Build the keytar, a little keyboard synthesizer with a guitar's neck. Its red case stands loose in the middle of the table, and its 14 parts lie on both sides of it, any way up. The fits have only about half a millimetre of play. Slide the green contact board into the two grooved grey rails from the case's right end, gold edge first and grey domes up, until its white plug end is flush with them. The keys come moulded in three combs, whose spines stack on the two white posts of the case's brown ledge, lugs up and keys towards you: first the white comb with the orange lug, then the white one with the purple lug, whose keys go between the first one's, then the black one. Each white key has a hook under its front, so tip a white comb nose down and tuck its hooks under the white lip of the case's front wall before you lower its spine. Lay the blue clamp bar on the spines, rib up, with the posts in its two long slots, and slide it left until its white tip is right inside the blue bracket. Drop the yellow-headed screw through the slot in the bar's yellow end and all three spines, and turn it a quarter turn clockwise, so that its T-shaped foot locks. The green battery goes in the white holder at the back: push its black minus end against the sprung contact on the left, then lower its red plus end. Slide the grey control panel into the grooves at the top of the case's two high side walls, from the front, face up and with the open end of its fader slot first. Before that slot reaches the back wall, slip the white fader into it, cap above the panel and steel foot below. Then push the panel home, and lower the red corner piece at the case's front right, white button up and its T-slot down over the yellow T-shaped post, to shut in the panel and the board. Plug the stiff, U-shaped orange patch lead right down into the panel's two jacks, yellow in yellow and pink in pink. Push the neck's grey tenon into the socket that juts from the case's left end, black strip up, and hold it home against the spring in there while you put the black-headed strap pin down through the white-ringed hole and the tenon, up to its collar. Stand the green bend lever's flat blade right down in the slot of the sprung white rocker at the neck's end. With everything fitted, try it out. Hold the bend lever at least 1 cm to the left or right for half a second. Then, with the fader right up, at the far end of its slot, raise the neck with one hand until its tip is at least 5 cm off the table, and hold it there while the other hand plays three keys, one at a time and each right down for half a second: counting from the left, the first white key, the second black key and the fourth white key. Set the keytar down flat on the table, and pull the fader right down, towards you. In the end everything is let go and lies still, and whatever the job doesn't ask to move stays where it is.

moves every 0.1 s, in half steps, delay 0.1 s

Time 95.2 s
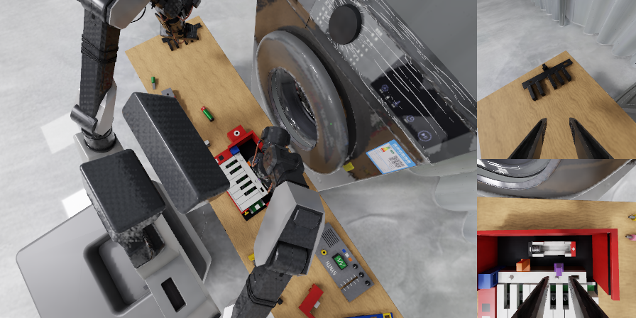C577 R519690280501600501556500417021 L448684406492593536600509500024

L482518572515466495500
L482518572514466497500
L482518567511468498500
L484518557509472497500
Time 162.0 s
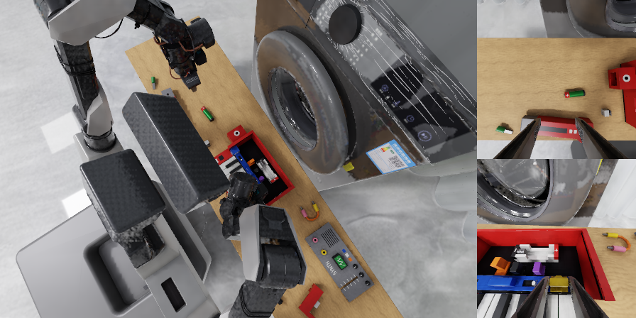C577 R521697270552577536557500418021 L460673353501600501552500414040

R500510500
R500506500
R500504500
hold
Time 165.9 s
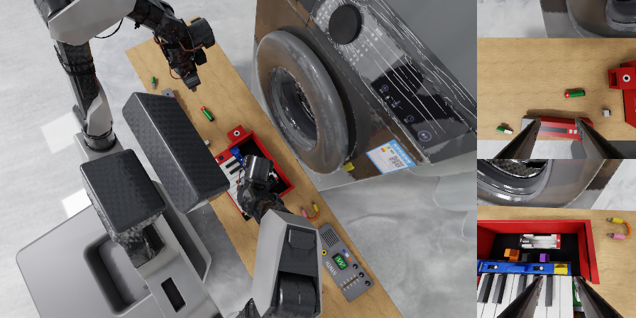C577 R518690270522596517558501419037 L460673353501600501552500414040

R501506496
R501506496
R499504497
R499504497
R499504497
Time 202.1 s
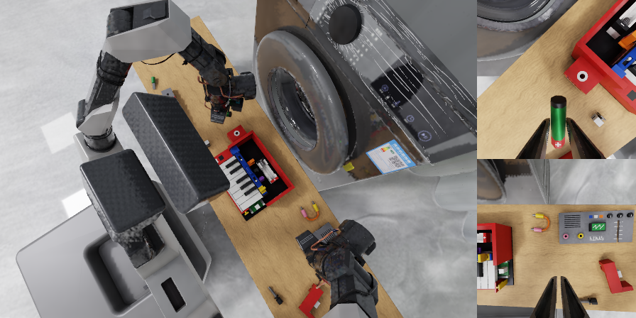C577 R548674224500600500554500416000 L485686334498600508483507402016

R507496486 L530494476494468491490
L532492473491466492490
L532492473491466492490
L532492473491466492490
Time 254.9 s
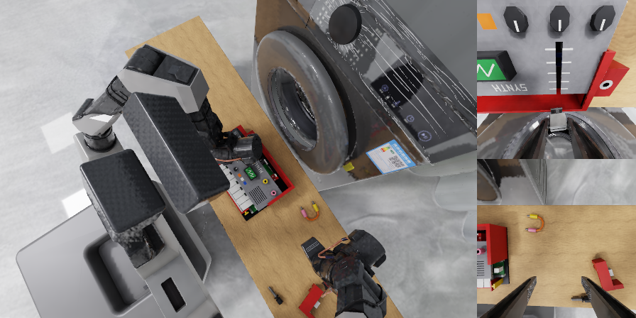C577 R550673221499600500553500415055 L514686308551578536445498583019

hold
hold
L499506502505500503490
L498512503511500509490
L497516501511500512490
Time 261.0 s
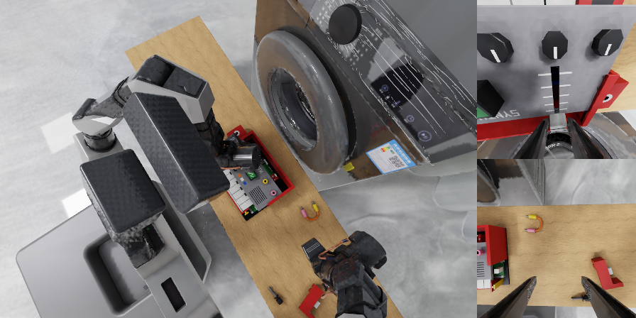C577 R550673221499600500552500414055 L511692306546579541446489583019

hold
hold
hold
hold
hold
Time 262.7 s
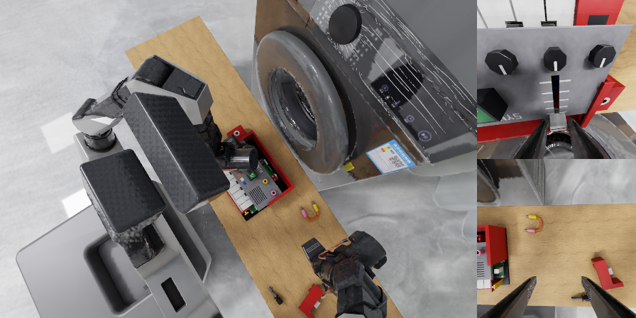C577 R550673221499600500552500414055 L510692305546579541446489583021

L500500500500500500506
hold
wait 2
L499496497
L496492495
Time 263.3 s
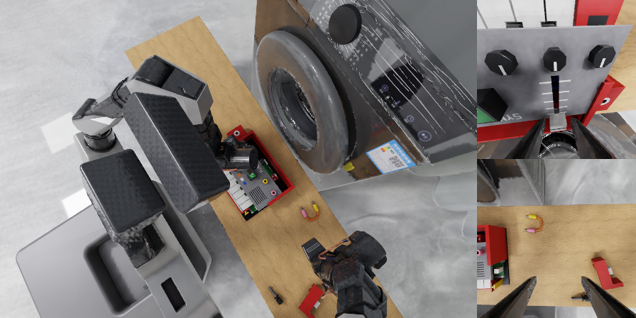C577 R550673221499600500552500414055 L510692305546579541445489583028

L493484493
L489480491
L480468482
L474456478
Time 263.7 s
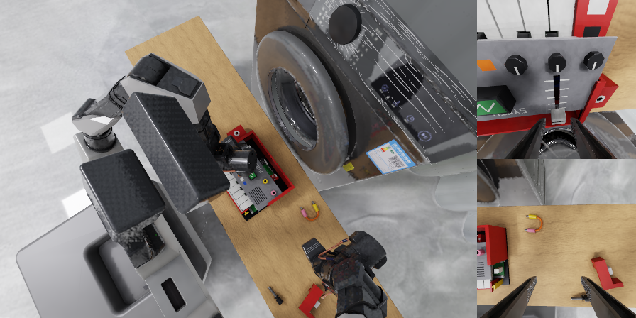C577 R550673221499600500552500414055 L508689304546579541445489583028

L483466482
L495484492
hold
hold
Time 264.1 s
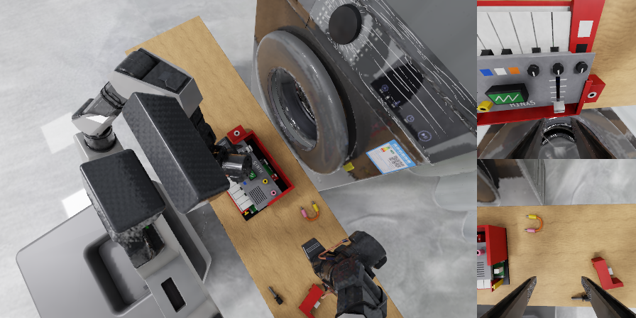C577 R550673221499600500552500414055 L505683301547579540446490583028

L499502504
hold
L489500476489500498500
L478496450478500493500
L474502433471502490472
L479506429467502488472
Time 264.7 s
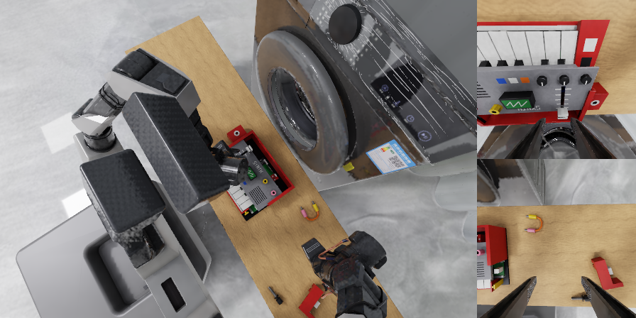C577 R550673221499600500552500414055 L503684295548581534444499583021

L483512439469500492485
L485510447474500492500
L487508458478502493500
L489508473488502497500
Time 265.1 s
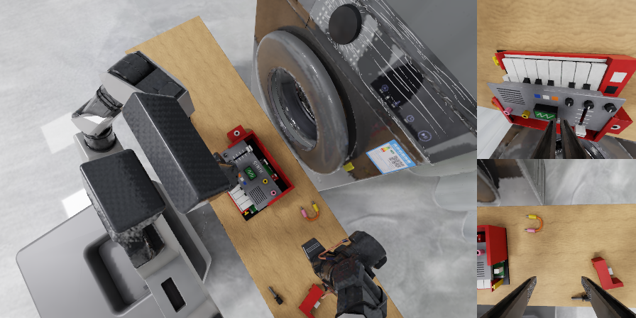C577 R550673221499600500552500414055 L500685284554583517444519581000

L493506478492500497500
L494504477491500496500
L492504476488502497500
L493506478489502498500
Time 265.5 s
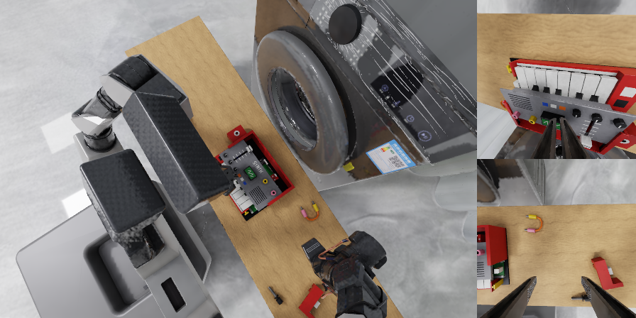C577 R550673221499600500552500414055 L498686280556582512445526579000

L495504482492500497500
L494504480492500497500
L494504480492502497500
L495504482492502497500
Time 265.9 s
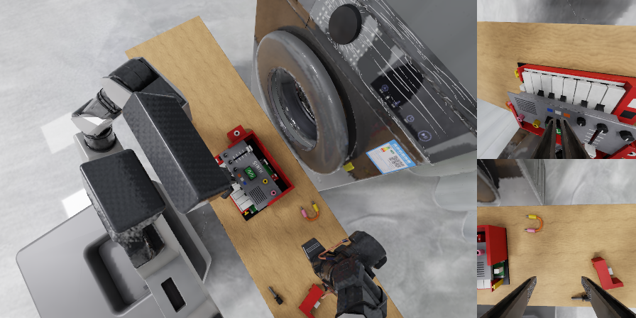C577 R550673221499600500552500414055 L498687277557582507445531578000

L497502491
L499500494
L501500496
L501500496
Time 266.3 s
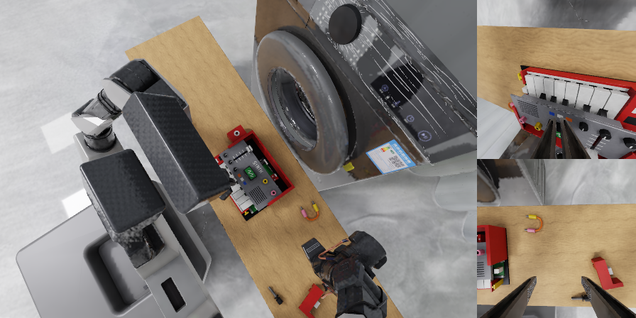C577 R550673221499600500552500414055 L497688276558582506446533577000

L501500496
L501498496
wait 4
L502520501
L502538504
L502544508
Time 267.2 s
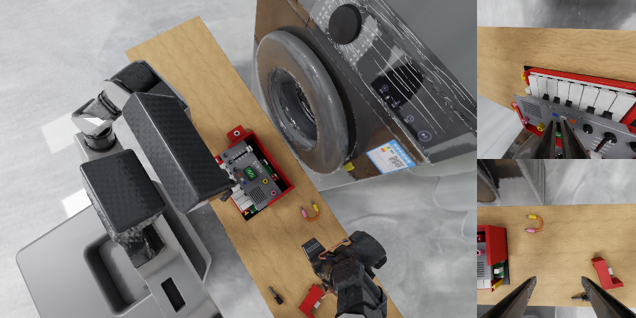C577 R550673221499600500552500414055 L498689275559581504446536577000

L506536513
L513518513
L516506515
L521500519
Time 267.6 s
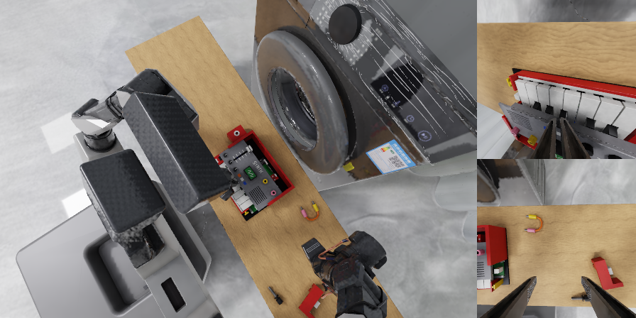C577 R550673221499600500552500414055 L499694276558582504447534577000

L525500521
L526500522
L524500523
L517500518
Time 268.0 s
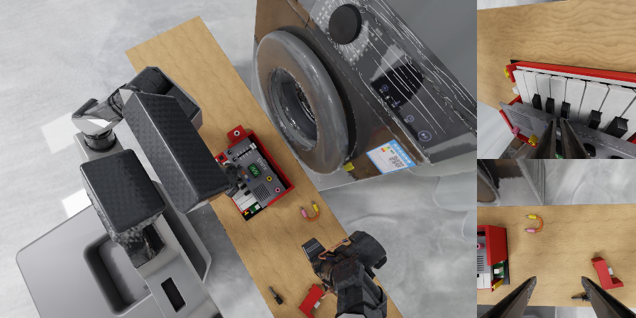C577 R550673221499600500552500414055 L503694279558581504447534577000

L513500516
L515500514
L515500514
L512500515
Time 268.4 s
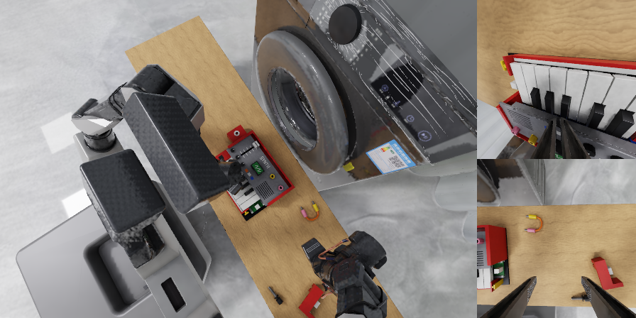C577 R550673221499600500552500414055 L505694280558581504447534577000

L511500512
L511500512
L511500512
L508500510
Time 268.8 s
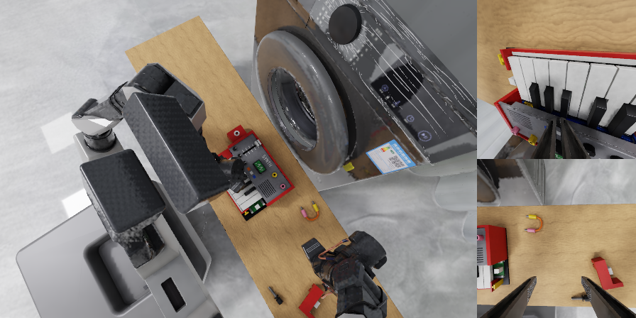C577 R550673221499600500552500414055 L507694281558582504447534577000

L506500509
L505500510
L505500510
L505500508
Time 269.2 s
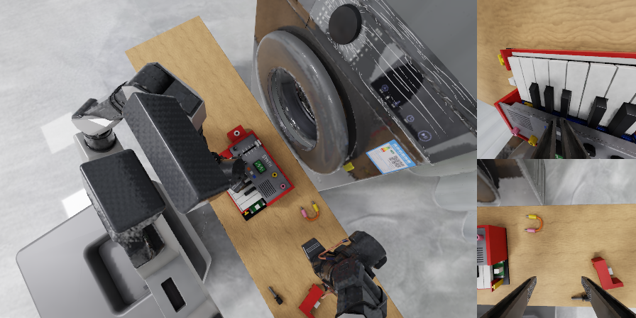C577 R550673221499600500552500414055 L507694281557582503447534578000

L505500508
L505500508
L505500508
L505500508
L505500508
L505500508
L505500508
L505500508
L505500508
L496498502
L487498494
L486472493
L484446487
L491450485
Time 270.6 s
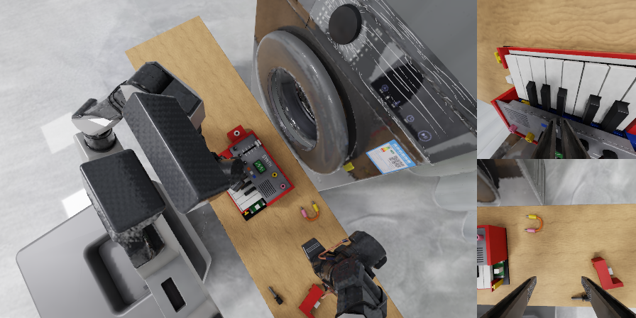C577 R550673221499600500552500414055 L505691283557582507444532577000

L495474482495506497500
L490498486
L489502488
L492502487
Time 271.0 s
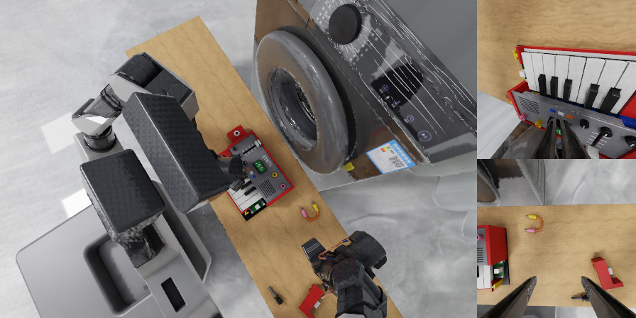C577 R550673221499600500552500414055 L506687282559581505446535576000

L490502486
L492502490
L494500494
hold
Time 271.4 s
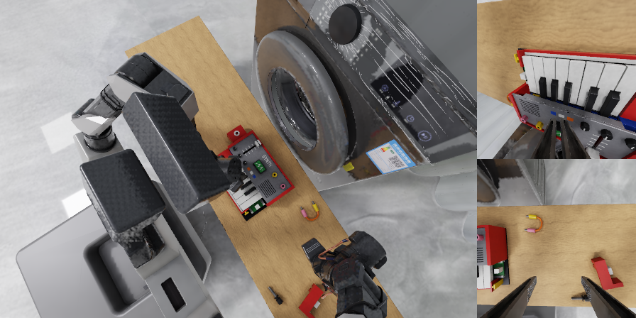C577 R550673221499600500552500414055 L505687281558581504446535577000

hold
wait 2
R508508481500514507500
R515516462502528516500
R521522449500536519500
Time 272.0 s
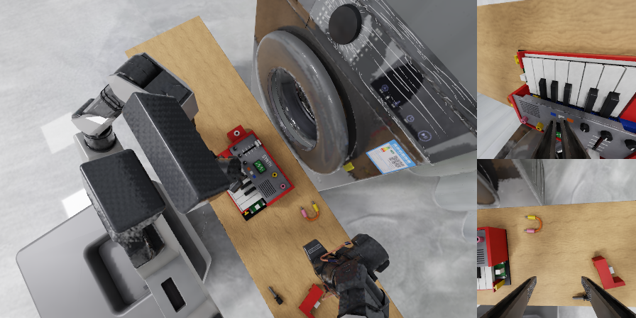C577 R551674218495600503544505411055 L505687281558581504447535577000

R519524448499536521500
R519524448499536521491
R519524448499538521491
R521524449500538522486
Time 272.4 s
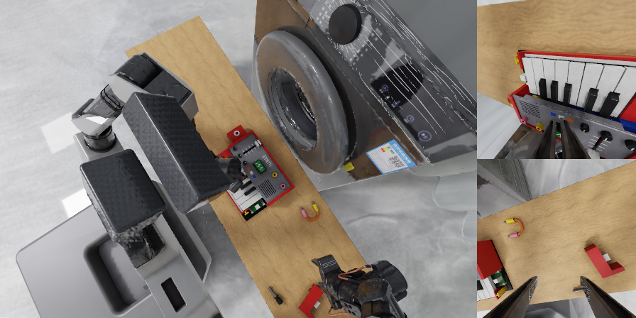C577 R554678209482598506520510403047 L505687281558581504447535577000

R521524449500536522490
R522524448499536523492
R519524448499536523500
R519526448500538522500
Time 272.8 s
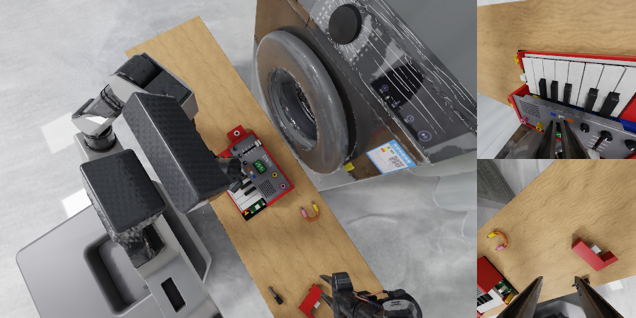C577 R559682199471595513495512401036 L505687281558581504447535577000

R518526450500538522500
R518526450500536522500
R520526451502536523500
R519526448501538524500
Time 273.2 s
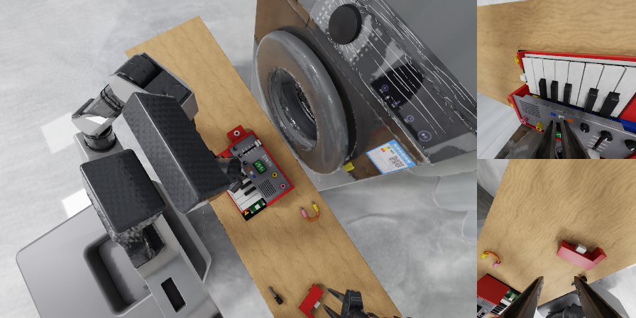C577 R562685191462590523469511405036 L505687281558581504447535577000

R519526448499536523500
R512520467500522514500
R509518472501520513500
R509512475501522513500
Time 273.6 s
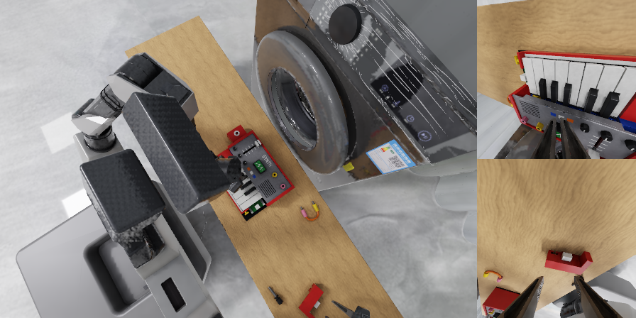C577 R565689184457585530453507412036 L505687281558581504447535577000

R512514470500522512500
R506512480501514510500
R500514488502510508500
R500516493501510506500
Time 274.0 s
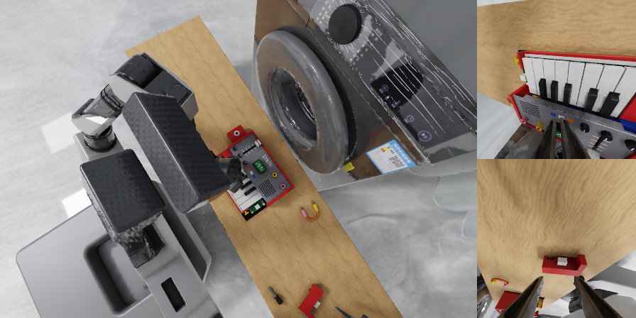C577 R567691180455582535442504419036 L505687281558581504447535577000

R498518492500510507500
R498516492501508506500
R498516492501508506500
R498516492500510507500
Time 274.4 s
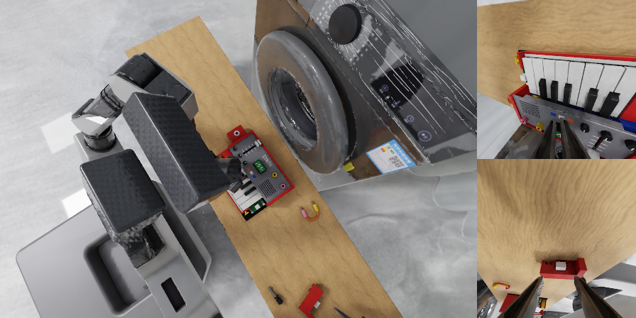C577 R567694178455581538437502422036 L505687281558581504447535577000

R499512494501508506500
R498506499
hold
hold
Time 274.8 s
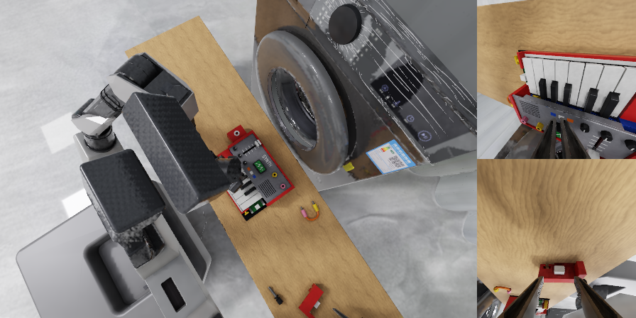C577 R567695177454579540435501424036 L505687281558581504447535577000

hold
R486508510499504502500
R475516517
R477512516500502500500
R486512515
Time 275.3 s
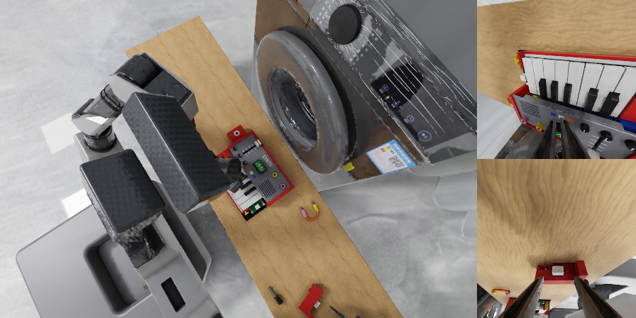C577 R564697179455579541433499426036 L505687281558581504447535577000

R490516512
R487518513
R492512509
R494508506
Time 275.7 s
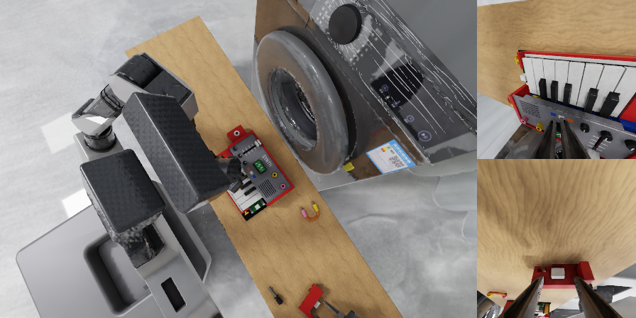C577 R562700181455579541432500426036 L505687281558581504447535577000

R496510507
R492512509
R492512509
R493510507
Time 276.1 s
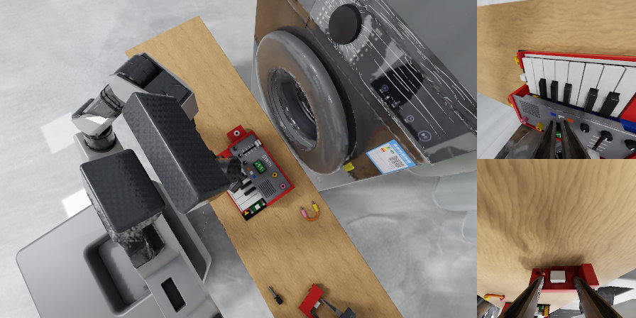C577 R560702182455579541432500426036 L505687281558581504447535577000

R496510507
R498506503500500500495
R498504503502500501495
hold
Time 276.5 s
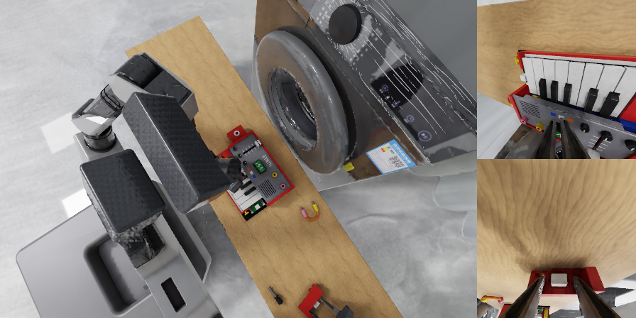C577 R560703183455579541432500426033 L505687281558581504447535577000

hold
hold
hold
R500500500500500500477
R500500500500498500477
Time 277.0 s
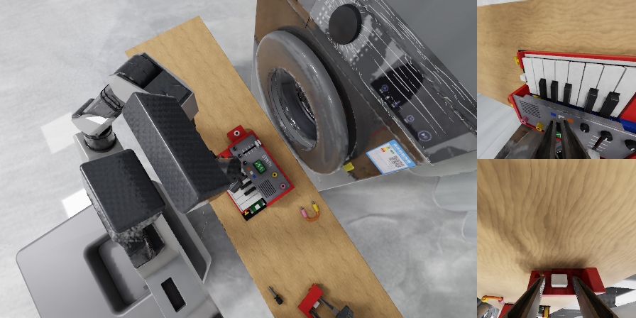C577 R560703183455579542432500427021 L505687281558581504447535577000

R500500500500500500487
R500500500500500500490
R500500500500500500490
R500500500500500500490
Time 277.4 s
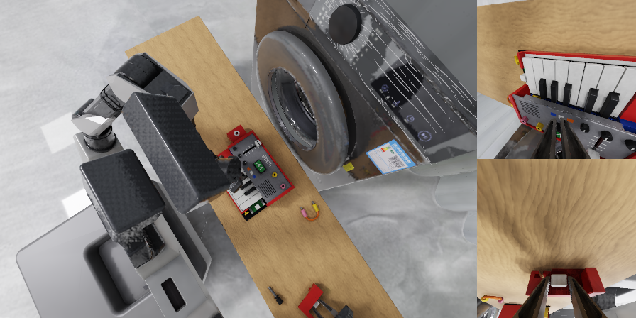C577 R560703183455579542432500426019 L505687281558581504447535577000

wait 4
R495470508503492495490
R490438515508486491490
R485442526513478484490
R485466531514474478490
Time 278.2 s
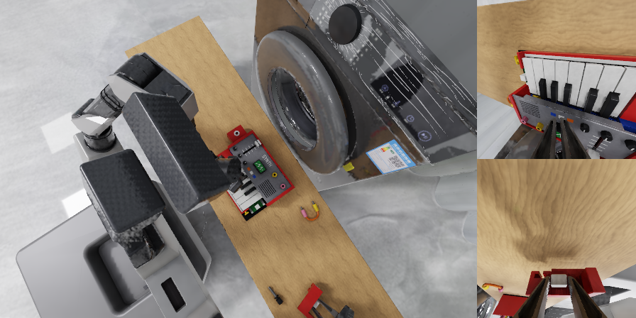C577 R558696185456579542440508421019 L505687281558581504447535577000

R477484535516472479490
R477486535516472482490
R479486536518470480490
R480488535516470479490
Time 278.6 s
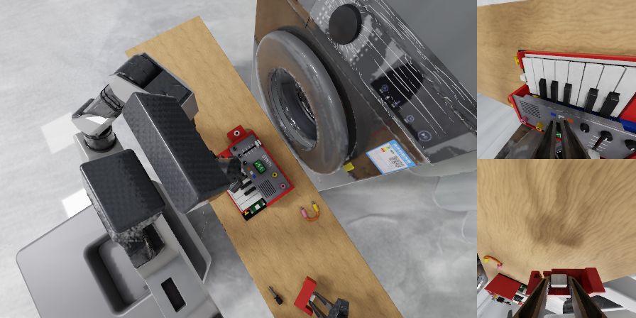C577 R554694192458580542459525412019 L505687281558581504447535577000

R477486535516472479490
R477486535516472479490
R477486535518472480490
R477486535518470480490
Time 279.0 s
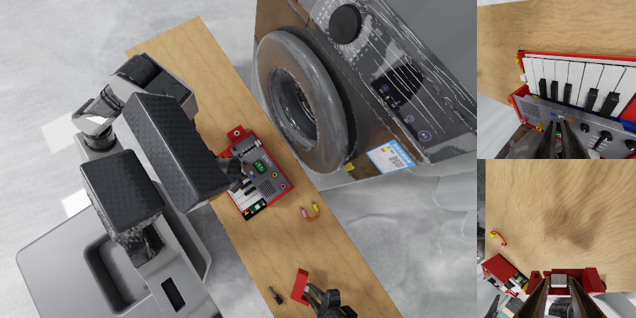C577 R549692199461581544482540410019 L505687281558581504447535577000

R478488533516470479490
R479488536516470479490
R477486535518472480490
R477486535518472480490
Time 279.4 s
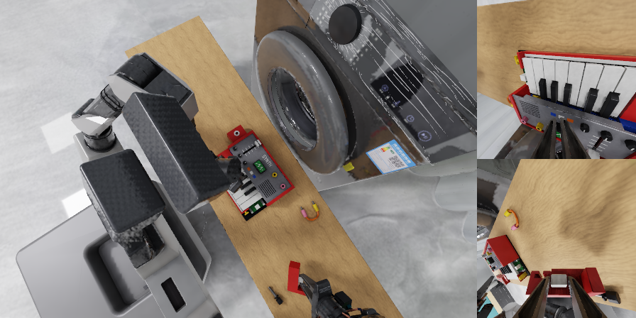C577 R546691204462581545504550413019 L505687281558581504447535577000

R478488533518472480490
R477488535519470479490
R477488535518470480490
R477488535518470480490
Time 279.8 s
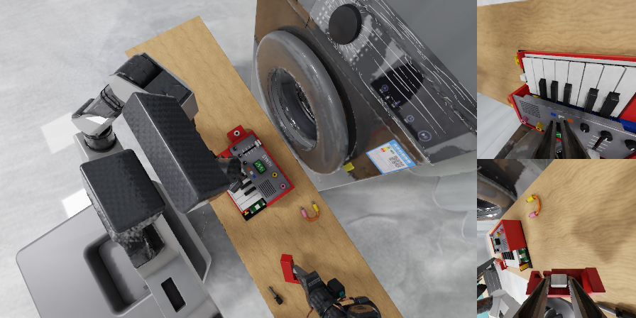C577 R541689212464580547531558425019 L505687281558581504447535577000

R477488535516470479490
R475488534516472479490
R477486535518470480490
R478488533519470479490
